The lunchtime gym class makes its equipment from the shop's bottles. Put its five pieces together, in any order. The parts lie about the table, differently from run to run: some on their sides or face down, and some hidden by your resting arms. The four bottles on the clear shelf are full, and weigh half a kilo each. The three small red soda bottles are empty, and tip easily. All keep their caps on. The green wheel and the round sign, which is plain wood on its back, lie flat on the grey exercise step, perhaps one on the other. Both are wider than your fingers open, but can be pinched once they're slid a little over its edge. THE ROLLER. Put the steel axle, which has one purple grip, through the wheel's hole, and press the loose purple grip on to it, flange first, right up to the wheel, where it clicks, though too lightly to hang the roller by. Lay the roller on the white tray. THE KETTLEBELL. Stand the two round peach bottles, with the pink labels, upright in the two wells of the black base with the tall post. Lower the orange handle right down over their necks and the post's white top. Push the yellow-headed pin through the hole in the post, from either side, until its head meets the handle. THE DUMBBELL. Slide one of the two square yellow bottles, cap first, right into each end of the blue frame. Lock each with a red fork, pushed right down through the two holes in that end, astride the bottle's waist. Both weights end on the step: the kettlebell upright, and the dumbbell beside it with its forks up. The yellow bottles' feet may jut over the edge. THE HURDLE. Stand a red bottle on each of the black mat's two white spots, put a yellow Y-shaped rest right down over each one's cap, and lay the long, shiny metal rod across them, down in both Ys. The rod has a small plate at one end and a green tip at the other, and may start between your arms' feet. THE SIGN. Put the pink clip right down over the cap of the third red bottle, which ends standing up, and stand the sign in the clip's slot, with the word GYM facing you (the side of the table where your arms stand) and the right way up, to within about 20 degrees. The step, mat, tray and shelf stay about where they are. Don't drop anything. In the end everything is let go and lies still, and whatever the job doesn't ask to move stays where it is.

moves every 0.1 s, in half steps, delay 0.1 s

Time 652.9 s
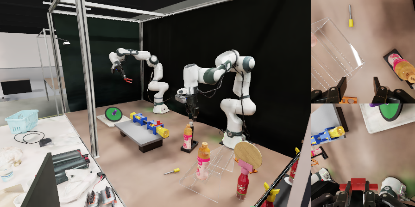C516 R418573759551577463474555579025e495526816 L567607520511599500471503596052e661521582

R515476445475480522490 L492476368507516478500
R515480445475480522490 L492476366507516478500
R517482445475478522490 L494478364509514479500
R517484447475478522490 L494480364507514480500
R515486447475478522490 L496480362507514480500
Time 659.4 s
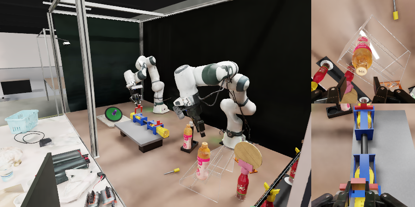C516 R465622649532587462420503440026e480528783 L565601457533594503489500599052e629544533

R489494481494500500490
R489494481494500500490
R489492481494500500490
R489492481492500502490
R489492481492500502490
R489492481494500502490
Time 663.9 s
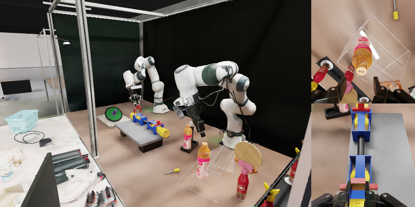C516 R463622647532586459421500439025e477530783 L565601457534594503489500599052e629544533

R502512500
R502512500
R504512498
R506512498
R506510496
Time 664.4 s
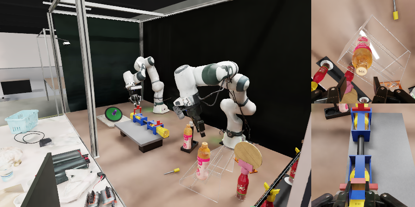C516 R463623647532586459421500439025e476530783 L565601457534594503489500599052e629544533

R506510494
R506510494
R506508494
R504506498498502498490
R500506500496502496490
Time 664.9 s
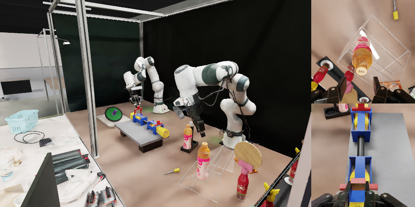C516 R464624646532586459421500439025e476531782 L565601457534594503489500599052e629544533

R500508502494502496490
R498510506494500494490
R499512510494500494490
R497514514494500494490
R499514516494498496490
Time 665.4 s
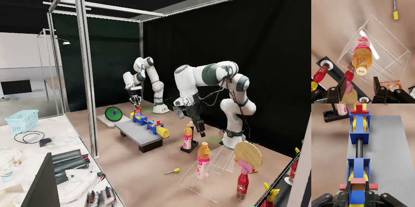C516 R463624645533584457420500440025e474532782 L565601457534594503489500599052e629544533

R501514516
R503514516
R505514516
R505514518
R505514518
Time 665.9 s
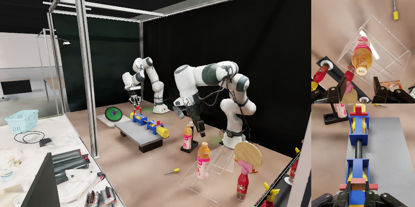C516 R463624644534583455420501440025e472533783 L565601457534594503489500599052e629544533

R505514518
R505514518
R505514518
R505514516
R505514516
R505514514
R505514512
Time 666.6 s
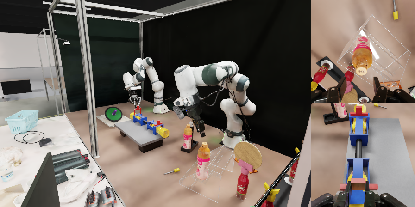C516 R463624645534582454420499440025e472533784 L565601457534594503489500599052e629544533

R505514512
R505514512
R505514512
R505514512
R505514512
R505514512
R505514512
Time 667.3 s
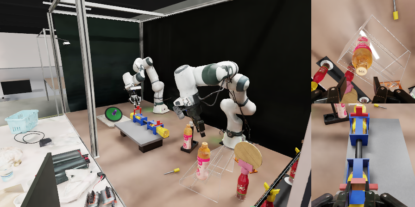C516 R463624645534582454420499440025e472533785 L565601457534594503489500599052e629544533

R505514512
R505508514
R503502514
R501494516
R501488516502500498490
R501486512504500500490
R500482504506500504490
R502476496508500506490
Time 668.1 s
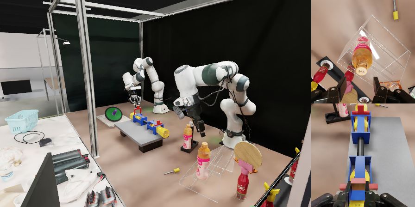C516 R463624648535582455421500439025e472532786 L565601457534594503489500599052e629544533

R502474494513500509490
R498474492511502509490
R498476492511502509490
R495476488508504507490
R493476488506504506490
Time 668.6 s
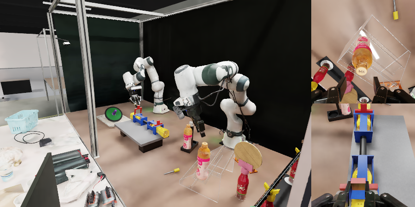C516 R464624649534584457422500438025e474531786 L565601457534594503489500599052e629544533

R493476486506504506490
R493476486506504504490
R493476486506504504490
R493476486504504504490
R493476486504506504490
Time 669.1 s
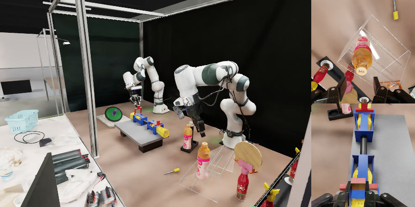C516 R464624649534584458422500437025e474531786 L565601457534594503489500599052e629544533

R493476486504506504490
R493476486504506504490
R493476486504506504490
R493476486504506504490
R493480486504504504490
R495484490504502504490
R498492494
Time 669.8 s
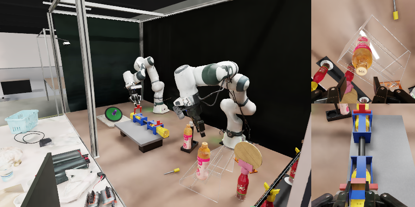C516 R463621648533585458421500439025e475531785 L565601457534594503489500599052e629544533

R496500498
R494502500
R494504500
R494502500
R494502500
R494502500
R494502500
R494502500
R496502500
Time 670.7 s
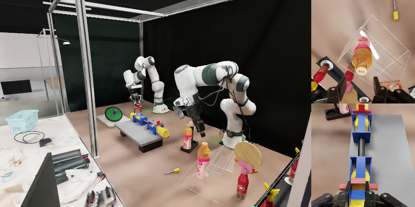C516 R463621647532586459421500439025e477530784 L565601457534594503489500599052e629544533

hold
hold
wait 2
R502502498
R502504500
R502506500
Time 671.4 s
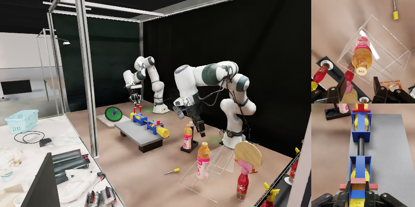C516 R463621647532586459421500439025e477530784 L565601457534594503489500599052e629544533

R502506502
R502508502
R502510502
R504512502
R504512502
R504514502
R504514502
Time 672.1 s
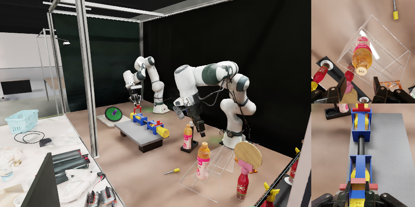C516 R463622647532586460421501439025e477530783 L565601457534594503489500599052e629544533

R504516502
R504516500
R506516498
R508514496
R508512494
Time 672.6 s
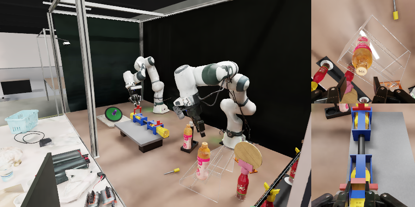C516 R463623648532586460421501439025e477530783 L565601457534594503489500599052e629544533

R507512492
R507510490
R507510490
R506510494494502498490
R502510496492502496490
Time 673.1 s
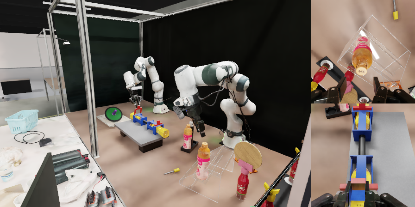C516 R464624647532586460421501439025e477530782 L565601457534594503489500599052e629544533

R500510500492502496490
R500514504492502494490
R502514506490500493490
R502514508490500493490
R504512506490498493490
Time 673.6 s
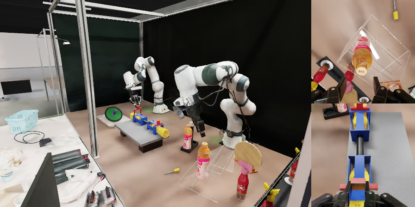C516 R463624646531586459420500440025e476530782 L565601457534594503489500599052e629544533

R506510506490496493490
R508510506490496495490
R508510506490496495490
R508512506490496497490
R508512506490496497490
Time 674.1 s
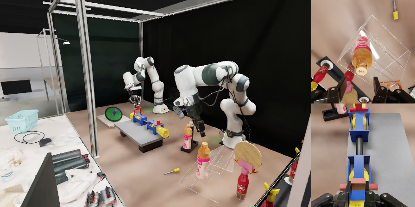C516 R463624646532585458419501441025e475531783 L565601457534594503489500599052e629544533

R508512506492494496490
R508512506492494496490
R508512506492494496490
R508512506492496496490
R508512506492496496490
R508512506492496496490
R508512506492496496490
R506504508490496497490
R506498508490496495490
R505492510492496494490
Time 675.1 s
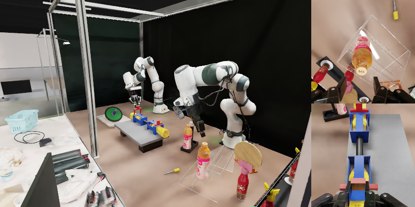C516 R463624647533584456420500440025e475531784 L565601457534594503489500599052e629544533

R502484508494498494490
R504482506500498498490
R508482502502498502490
R512482499506496506490
R510482499510498507490
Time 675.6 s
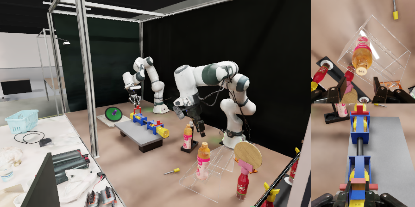C516 R462623648534582454420500440025e473532786 L565601457534594503489500599052e629544533

R502484500510498507490
R496484500510500507490
R494486498508502507490
R494488496506502506490
R496490496506502506490
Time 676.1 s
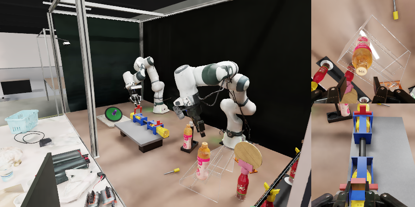C516 R464622648534583456421500438025e475531786 L565601457534594503489500599052e629544533

R496490498506502506490
R496490498506502506490
R496490498506502506490
R496490498506502506490
R496490498506502506490
R496490496506502506490
R498494498504502504490
hold
R496502502
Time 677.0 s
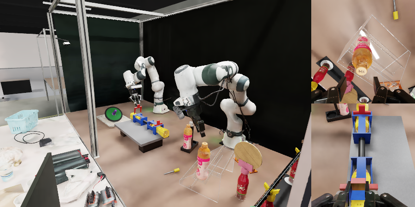C516 R464621647532585458421500439025e477530785 L565601457534594503489500599052e629544533

R496502502
hold
hold
hold
hold
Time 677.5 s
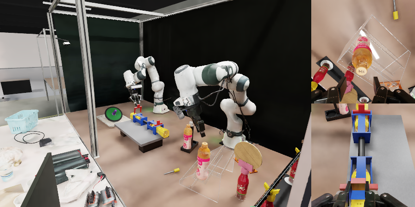C516 R464621648532585458420500439025e477530784 L565601457534594503489500599052e629544533

hold
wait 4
R502500498
R502502496
R500504496
R500506496
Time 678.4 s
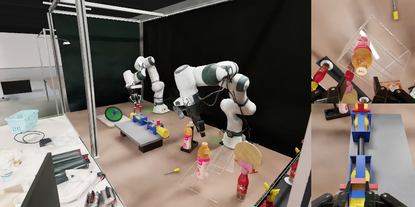C516 R463621648531585459420500440025e477530784 L565601457534594503489500599052e629544533

R502506494500498498490
R502506492
R503506490
R503504490
R506506492
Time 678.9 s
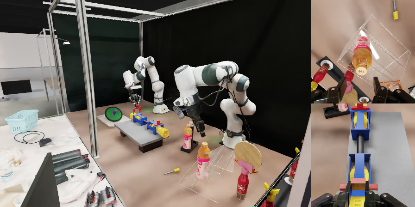C516 R462623648531586459420500439025e477530784 L565601457534594503489500599052e629544533

R506506492
R506506494
R507506492
R507506492
R507508492
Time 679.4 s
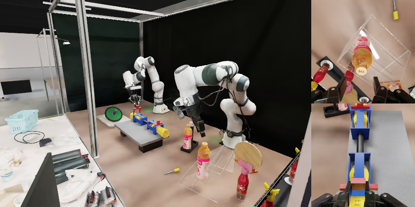C516 R462623648531586460421500439025e477530783 L565601457534594503489500599052e629544533

R507508490
R509506487
R511506485
R513506483
R513508483
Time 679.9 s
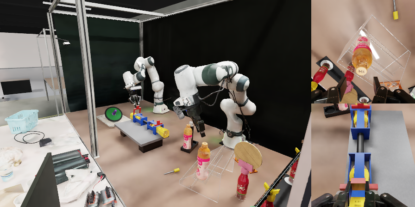C516 R462624648531586460421501439025e476530783 L565601457534594503489500599052e629544533

R513508483
R509508487
R506508492494502496490
R502508494494502494490
R502510496492502493490
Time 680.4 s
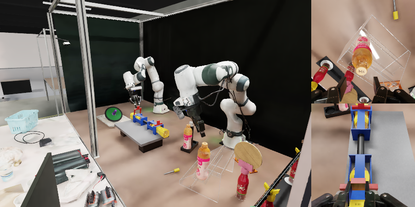C516 R463624647532586460421501439025e476531782 L565601457534594503489500599052e629544533

R502512498492500493490
R500512500490500493490
R500512502490500495490
R500512502492500496490
R500514502492500498490
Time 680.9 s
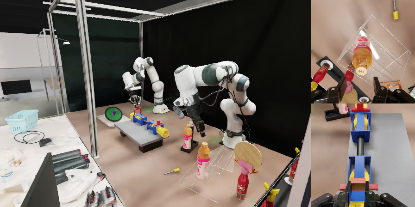C516 R463624646534584458420502439025e474532783 L565601457534594503489500599052e629544533

R502514502492500498490
R502514502494500500490
R502514502494500500490
R502514502494500500490
R502514502494500500490
R502514502494500500490
R502514504494498500490
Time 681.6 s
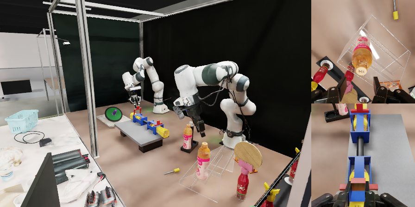C516 R463624646534584458420502440025e473532783 L565601457534594503489500599052e629544533

R502514504
R500512506
R500512506
R498512506
R498506508
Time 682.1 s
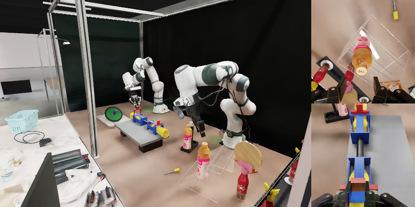C516 R463624646534583457420501440025e472533784 L565601457534594503489500599052e629544533

R497498510496498498490
R495492512
R495486512
R497484510498498500490
R502484506502498502490
R508484504506498506490
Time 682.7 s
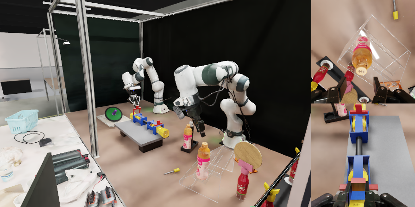C516 R461624647534583455420501440025e472532785 L565601457534594503489500599052e629544533

R512484501510498507490
R508484502508498507490
R504484502508500507490
R502486500508500506490
R502486500508500506490
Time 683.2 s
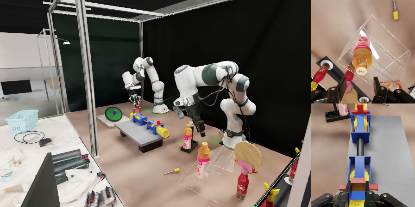C516 R462623647534584457421500439025e473532785 L565601457534594503489500599052e629544533

R502486500506500504490
R500488498506502504490
R502488500506502504490
R502488500506502504490
R502488500506502504490
R502488500506502504490
R502488500506502504490
R502488498506500504490
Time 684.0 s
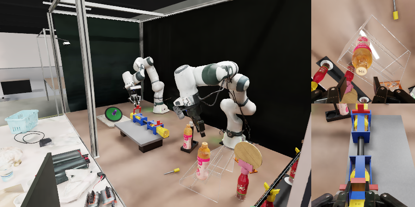C516 R462623647534584458421501439025e474531785 L565601457534594503489500599052e629544533

R500492498
R500496498
hold
hold
hold
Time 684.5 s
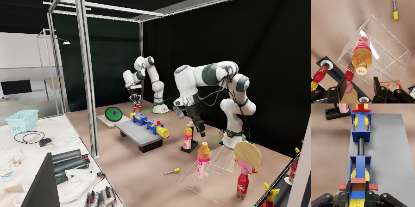C516 R463621647532586460421501439025e476530783 L565601457534594503489500599052e629544533

hold
R498502500498500498490
R500504500496500496490
R504504500494500496490
R506504500492500494490
R506506500490500493490
R508508500488500493490
R510508501487498491490
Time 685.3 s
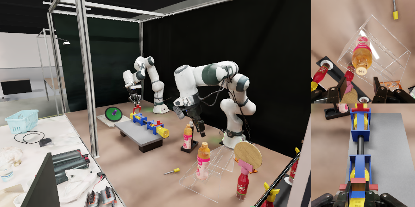C516 R462621647532586460420501439025e476530784 L565601457534594503489500599052e629544533

R514508501485496489490
R516506499485496491490
R516506497485496491490
R516506497488496493490
R516504497490496493490
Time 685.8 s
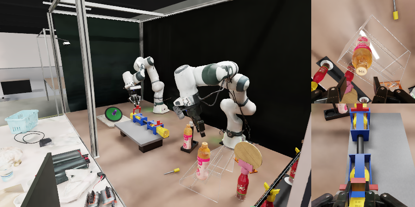C516 R462623648533585458420501440025e475531784 L565601457534594503489500599052e629544533

R514504497490496493490
R512506497490496495490
R514506495490496495490
R515506491490496495490
R517506489490496495490
R519506487490496495490
R519508485490496495490
R519508485490496495490
R515510489488498493490
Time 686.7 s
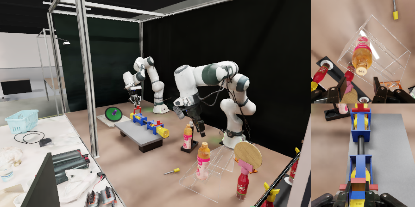C516 R463624647533584458420501440025e474531784 L565601457534594503489500599052e629544533

R511510491487498491490
R510510495485498489490
R510510497485496489490
R508512502485496489490
R508512504485496489490
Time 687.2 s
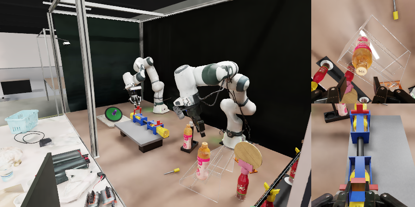C516 R463624647534583456420501440025e473532784 L565601457534594503489500599052e629544533

R508512506485496491490
R508512506487496491490
R510512505490496493490
R512512505492496494490
R512512505492496494490
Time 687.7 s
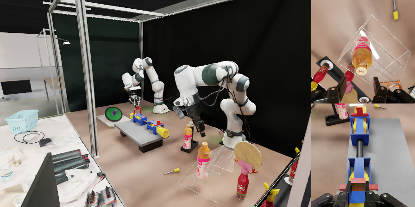C516 R462624646536581454420501440025e470533786 L565601457534594503489500599052e629544533

R512512505492496494490
R512512505492496494490
R512512505492496494490
R512512505492496494490
R512512505492496494490
R512512505492498496490
R510512507496498496490
R508510507
